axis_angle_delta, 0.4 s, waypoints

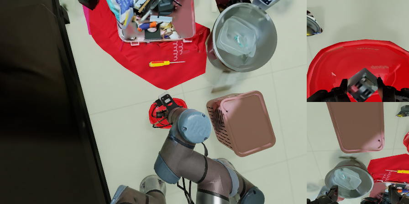R 371 -283 413, 49 -4 -87, 3 100 -3, 87. L 426 48 76, 0 0 -100, 17 98 0, 55. Camera 521 153 654, -6 -7 -100, -20 -98 8

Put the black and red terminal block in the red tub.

right position: 0.0 0.0 0.0
left position: 0.1 0.1 -4.1; rotation: 0.58 0.81 -0.07 0.1; gripper: 1.5
